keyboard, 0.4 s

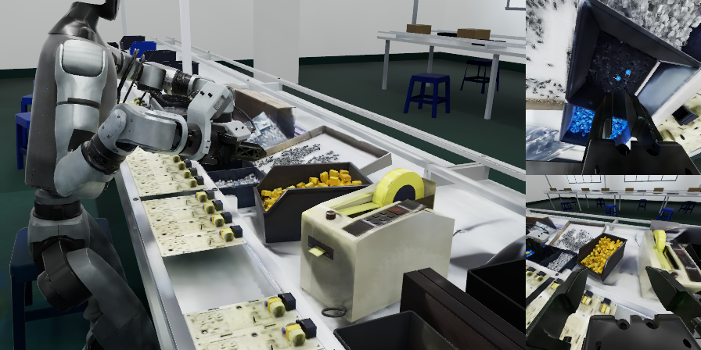R -33 234 814, 70 30 64, 67 4 -74, 82. L -104 406 1284, 0 100 -4, -75 -2 -66, 16. Camera 467, 0 33 95, 100 0 0

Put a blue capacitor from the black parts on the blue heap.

L> d2 f6 s6 i1 e1 j1 x1
